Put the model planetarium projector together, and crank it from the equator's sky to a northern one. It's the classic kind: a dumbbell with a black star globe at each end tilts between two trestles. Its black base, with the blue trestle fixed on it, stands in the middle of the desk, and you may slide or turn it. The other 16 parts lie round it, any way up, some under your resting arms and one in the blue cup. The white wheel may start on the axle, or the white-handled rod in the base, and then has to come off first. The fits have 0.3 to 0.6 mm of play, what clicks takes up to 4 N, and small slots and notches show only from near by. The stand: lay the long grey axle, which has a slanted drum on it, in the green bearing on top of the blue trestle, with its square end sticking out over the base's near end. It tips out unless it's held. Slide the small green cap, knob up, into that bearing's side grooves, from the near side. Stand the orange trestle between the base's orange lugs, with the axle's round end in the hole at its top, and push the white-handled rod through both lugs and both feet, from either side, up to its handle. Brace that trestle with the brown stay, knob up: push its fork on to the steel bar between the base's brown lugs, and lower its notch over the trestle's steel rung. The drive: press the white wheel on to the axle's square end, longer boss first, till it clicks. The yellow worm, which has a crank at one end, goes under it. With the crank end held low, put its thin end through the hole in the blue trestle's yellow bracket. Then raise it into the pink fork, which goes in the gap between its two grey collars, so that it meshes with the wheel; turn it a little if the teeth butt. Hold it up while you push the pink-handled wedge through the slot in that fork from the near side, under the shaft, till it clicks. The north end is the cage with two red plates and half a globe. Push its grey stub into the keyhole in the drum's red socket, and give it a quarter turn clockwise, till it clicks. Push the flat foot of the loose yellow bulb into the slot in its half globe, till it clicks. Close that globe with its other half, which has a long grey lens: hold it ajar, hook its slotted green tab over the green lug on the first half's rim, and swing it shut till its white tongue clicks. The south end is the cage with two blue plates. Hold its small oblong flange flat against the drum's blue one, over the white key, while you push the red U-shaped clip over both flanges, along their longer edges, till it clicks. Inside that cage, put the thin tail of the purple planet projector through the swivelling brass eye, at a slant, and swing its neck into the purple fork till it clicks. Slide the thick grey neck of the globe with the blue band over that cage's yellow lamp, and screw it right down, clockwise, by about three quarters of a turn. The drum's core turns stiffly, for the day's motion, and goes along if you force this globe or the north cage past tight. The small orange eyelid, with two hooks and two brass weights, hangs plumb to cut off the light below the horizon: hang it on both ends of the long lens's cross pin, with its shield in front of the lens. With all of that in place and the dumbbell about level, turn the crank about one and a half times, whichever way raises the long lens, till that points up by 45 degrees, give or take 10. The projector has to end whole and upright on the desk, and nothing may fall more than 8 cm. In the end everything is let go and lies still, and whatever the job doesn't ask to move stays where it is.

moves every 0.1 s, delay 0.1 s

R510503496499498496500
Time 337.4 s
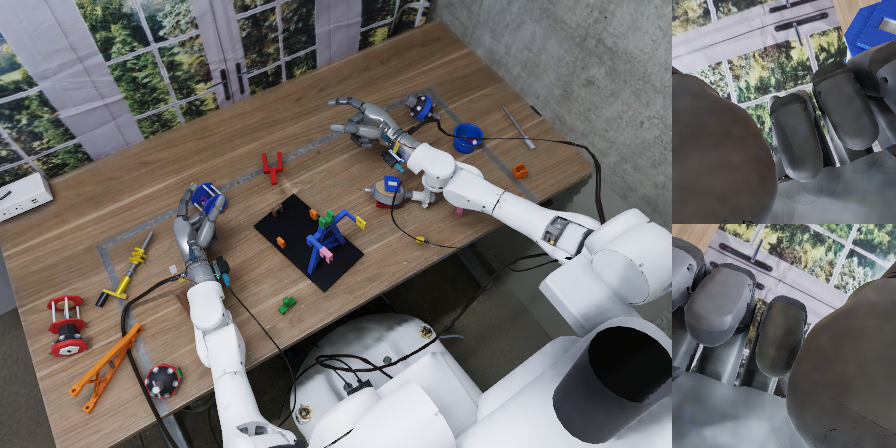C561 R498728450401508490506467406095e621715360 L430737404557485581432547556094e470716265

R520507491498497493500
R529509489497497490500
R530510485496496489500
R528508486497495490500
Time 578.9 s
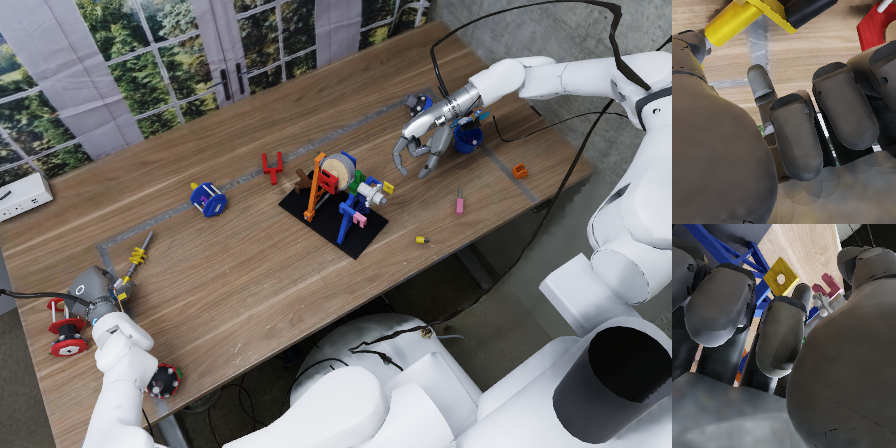C561 R543723409488567427586471459026e629648395 L373764361502594535405491529036e437670257

L497512500499503501500
L498509500
L499509499
L500508501
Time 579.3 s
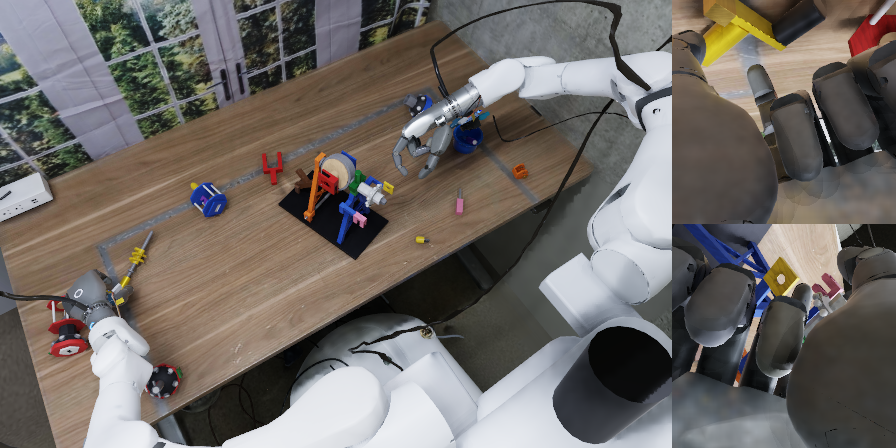C561 R543723409488567427586471459026e629648395 L372767361502594534406490532036e438672259

L502508502
L501507501
L501507501
L501508501
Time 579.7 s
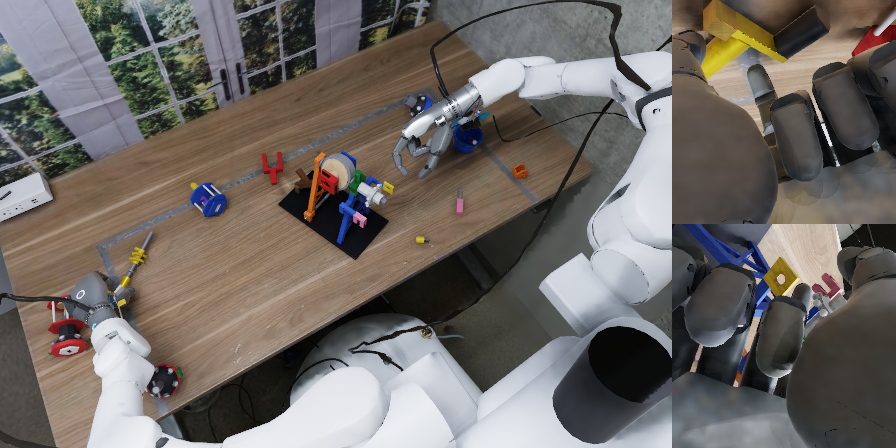C561 R543723409488567427586471459026e629648395 L372770361502594534406490532036e438674261

L502506501
L501503500500500500487
L501501501500500500487
hold
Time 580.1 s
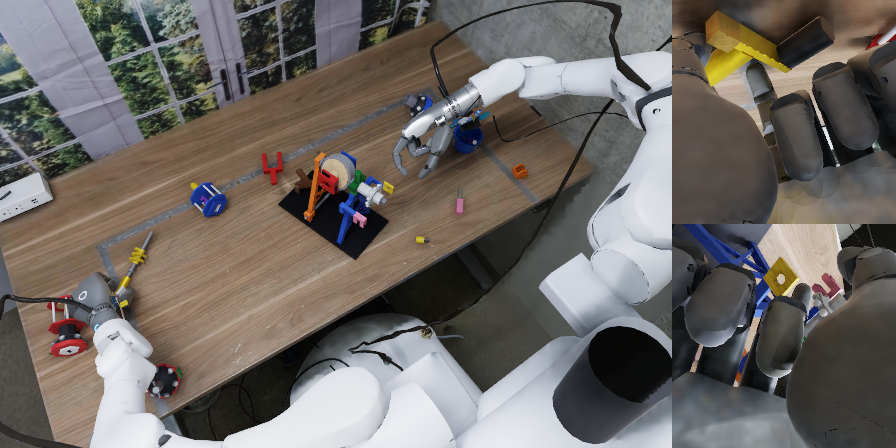C561 R543723409488567427586471459026e629648395 L372772362502594534406490532024e438675262

hold
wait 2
L500501500500500500491
L500502500500500500491
L500502499500500500483
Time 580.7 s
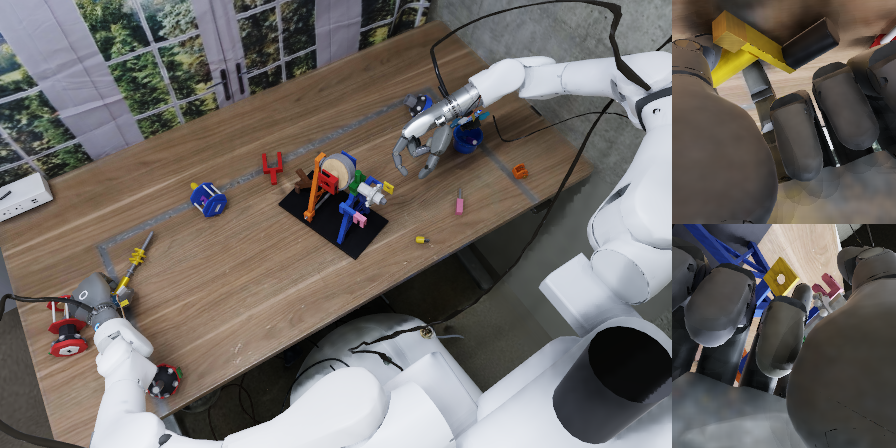C561 R543723409488567427586471459026e629648395 L372772362502594534406490532016e438675262

L501501499500500500486
L501501499500500500487
L501501499500500500487
L501501499500500500487
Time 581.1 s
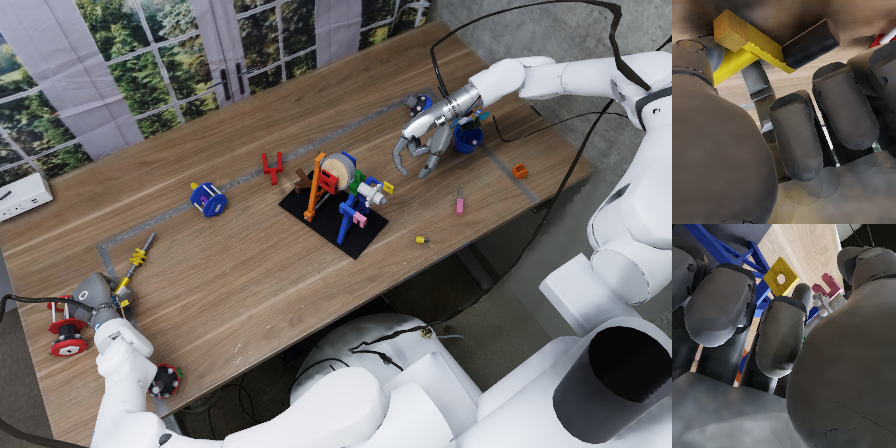C561 R543723409488567427586471459026e629648395 L372772362501594534406490532016e438675262

hold
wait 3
R507501494500496501500 L500494499
R514501488499491501500 L500487500
R516504479500487502500 L501476499500500499490
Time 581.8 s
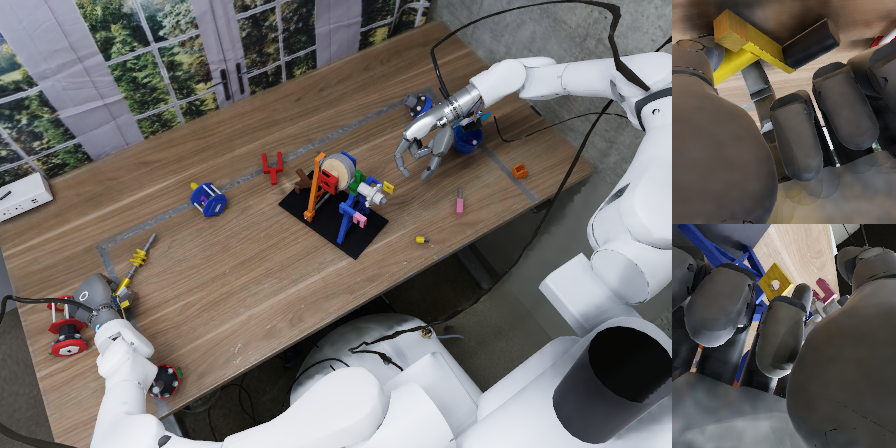C561 R545723407491567426588471463026e629649395 L372772361502594534406490532016e438674261

R514506473501485503500 L502468500500501499490
R510506478501489502500 L501473501
R508505480501491503500 L514480500501503497490
R508503477502489504500e504511498 L528487496500505494490
